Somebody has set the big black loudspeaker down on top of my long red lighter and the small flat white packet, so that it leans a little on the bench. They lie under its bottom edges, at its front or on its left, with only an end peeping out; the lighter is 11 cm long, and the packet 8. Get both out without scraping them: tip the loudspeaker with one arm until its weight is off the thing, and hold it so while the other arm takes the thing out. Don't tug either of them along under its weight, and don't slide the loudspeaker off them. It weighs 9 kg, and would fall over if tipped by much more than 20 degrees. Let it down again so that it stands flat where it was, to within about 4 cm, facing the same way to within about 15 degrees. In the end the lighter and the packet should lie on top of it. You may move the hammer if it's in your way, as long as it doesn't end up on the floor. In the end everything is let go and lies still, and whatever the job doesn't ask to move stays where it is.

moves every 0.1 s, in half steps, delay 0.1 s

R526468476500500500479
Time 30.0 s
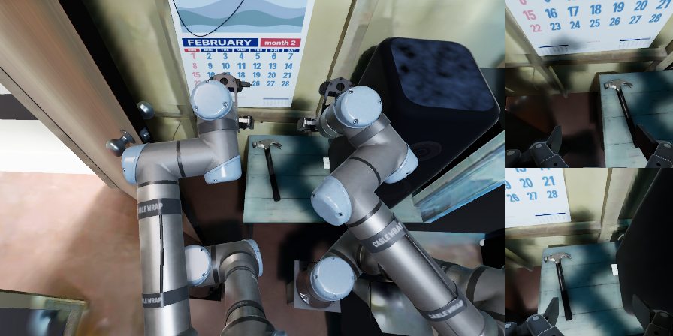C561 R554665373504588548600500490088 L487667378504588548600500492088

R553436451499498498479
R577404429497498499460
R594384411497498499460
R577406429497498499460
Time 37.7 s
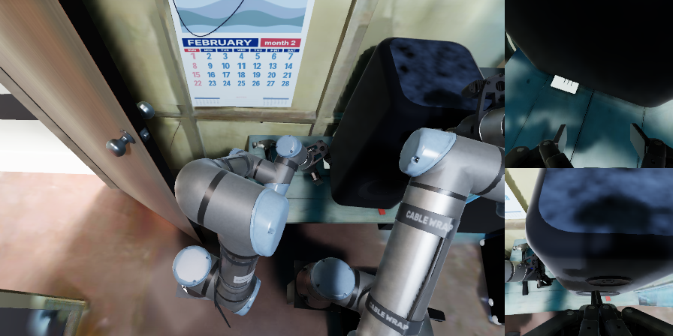C561 R614637346502588548600500496000 L573750383551585515530499405078

R539532512 L514518529502510496500
R539532512 L514518529502510496500
R531524510 L511514524501508497500
R529524511503498501500 L511514524501508497500
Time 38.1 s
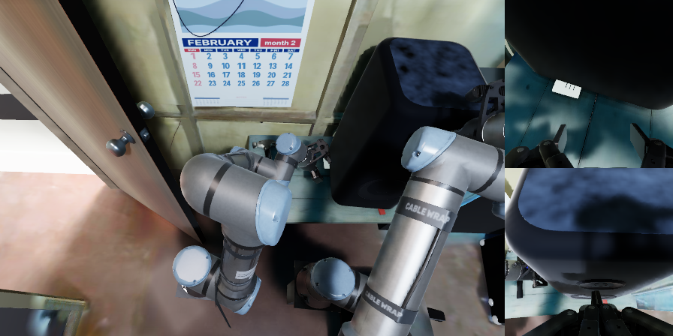C561 R619641348502587549600500496000 L574752386552584513526500403078

R530524513504498500500 L513514523501508497500
R533526513 L513516523501510497500
R531526514 L513516523501508497500
R526516517 L510514522501508497500
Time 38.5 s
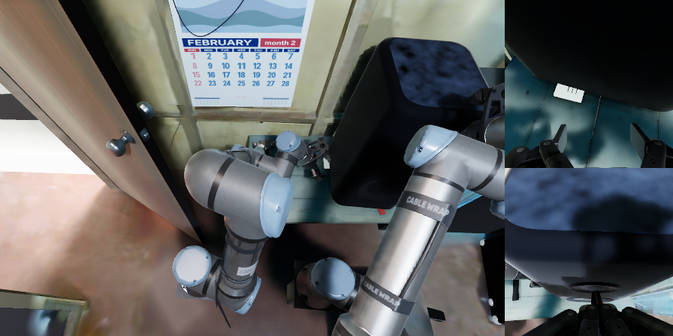C561 R622644349502586550600500497000 L576754388554584512522500402078

R518506520 L509514520502508499500
R510496522 L509512520502508499500
R507490524 L508512518500508500500
R503484526 L508512518499506498500
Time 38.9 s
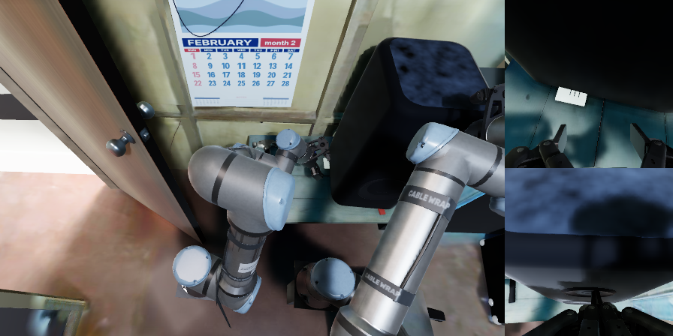C561 R625645351502586551600500497000 L577756391555583510519500402078

R502482527 L508512518499506498500
R500482528 L510512517501506497500
R499482526 L511512519501508497500
R497482527 L511512519501508497500
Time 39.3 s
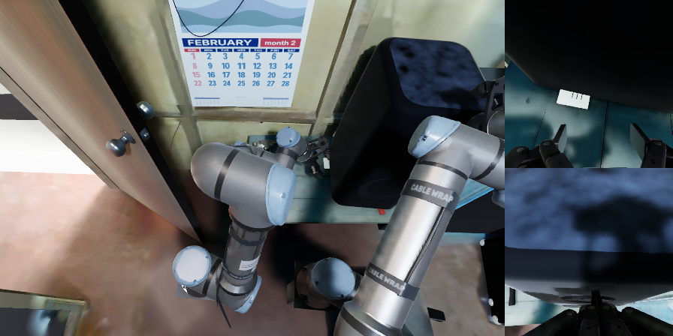C561 R625643354502586551600500497000 L578757393555583509516499401078

R496482530 L509510520501508497500
R496482530 L508512518501508497500
R496482530 L508512518499508498500
R496482530 L508512518499508498500
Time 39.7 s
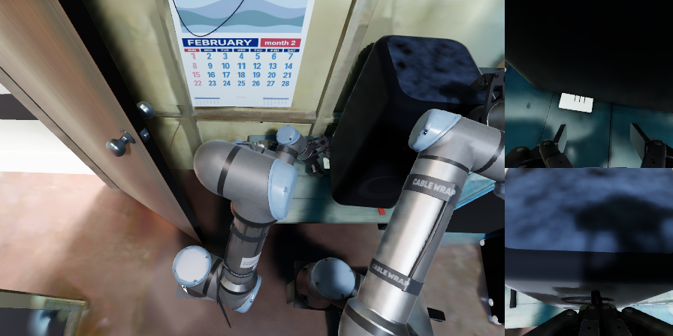C561 R624641357502586551600500497000 L580759395557582507513500401078

R496482530 L508512518499506498500
R495482531 L508512518501506497500
R495482531 L508512518501506497500
R495482531 L508512518502508499500
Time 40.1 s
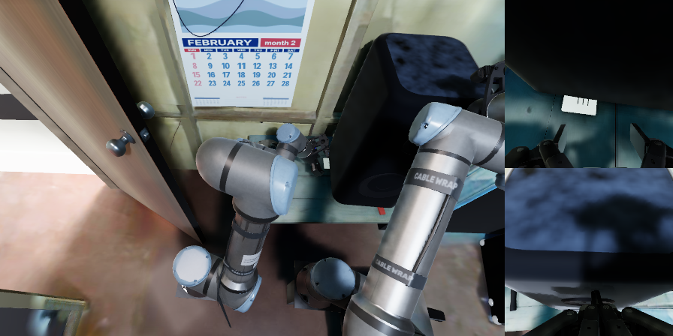C561 R624639360502586550600500497000 L581760397558582505510499400078

R496482532 L509512520502508499500
R496484532 L510512517502508499500
R495484531 L510512517501508497500
R496488525 L508508514499506498500
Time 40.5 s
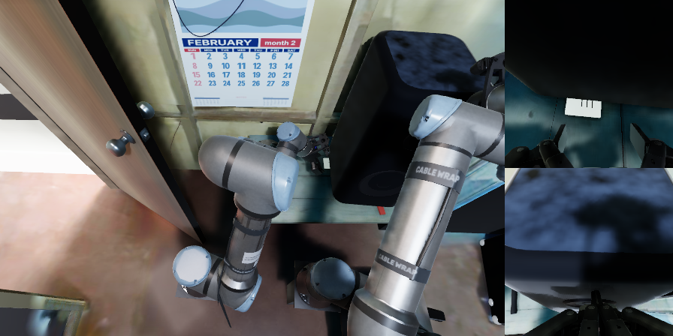C561 R624637363502586551600500497000 L582762399558581504507500400078

R495488524 L505508513
R497490523 L505508513499504498500
R496490521 L504506511
R498490520 L504506511501504497500
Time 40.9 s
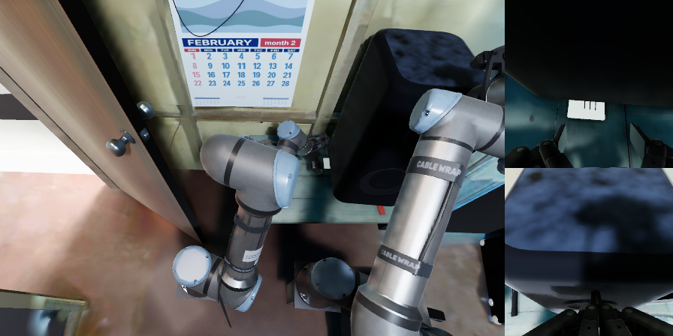C561 R624635366502586551600500497000 L583763400559581502504499400078

R498492520 L504506511502504499500
R499492519 L504506511502506499500
R499492519 L504506511
R500494516 L503506510
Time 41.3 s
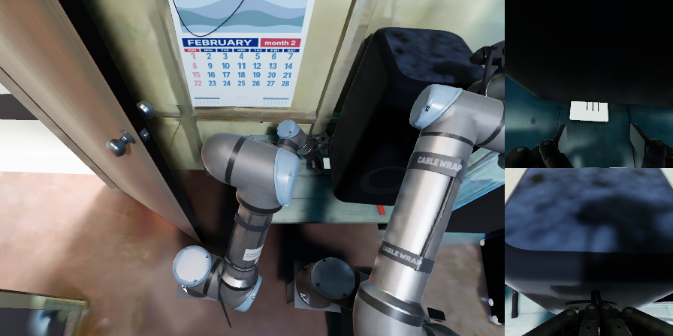C561 R623634368502586551600500497000 L583763401559580501503500400078

R500494516 L503506510
R499494514 L502504508499502498500
R499494514 L502504508
R500494512 L502504508499504498500
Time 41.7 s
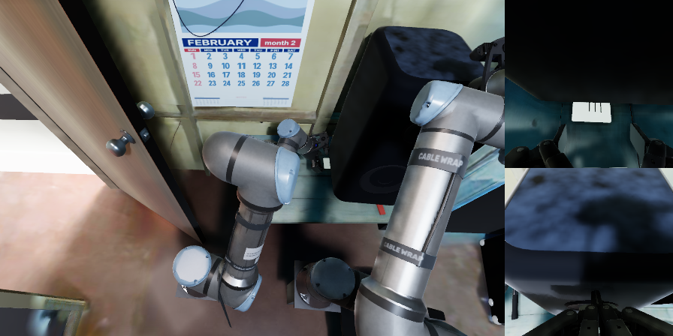C561 R624634369502586551600500497000 L584764402560580501501500400078

R500494512 L502504508
R499496510 L501502506
R499496510 L501502506
R499496510 L501502506
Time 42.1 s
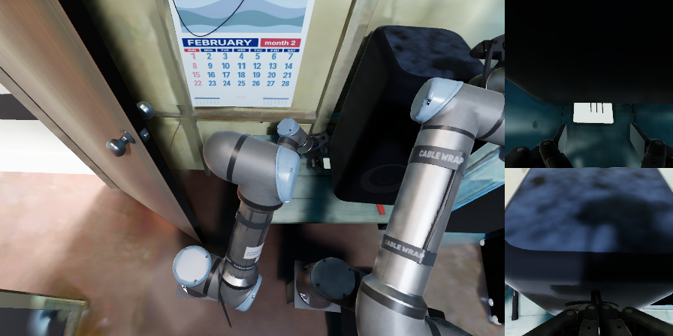C561 R624633370502586551600500497000 L584765403560580500500500400078

R499496510 L501502506
R499496510 L501504506
R499496510 L503504505500502500500
R500496512 L503504505
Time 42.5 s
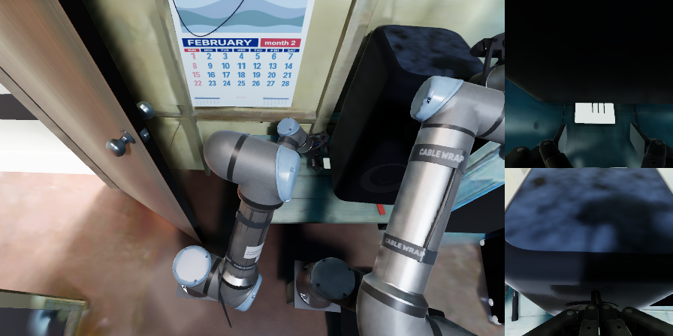C561 R624633371502586551600500497000 L585765403560580499499500400078

R500496512 L503502505
R501496509 L502502503
R500498507
R500498504
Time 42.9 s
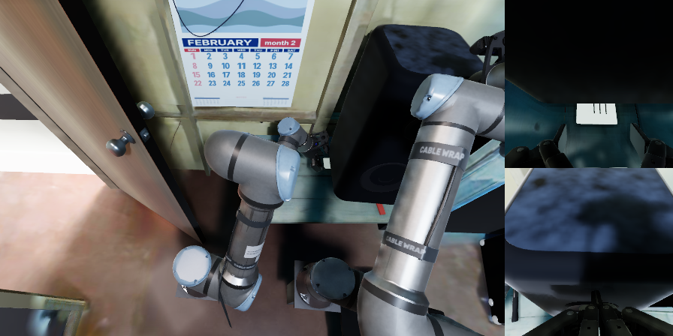C561 R624632372502586551600500497000 L585765404560580499499500400078

R500498504
R500500504
R500500504
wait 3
L501500502
L503502501
L504502500
L507504500
L507504500
L507504500
L507504500
L507504500
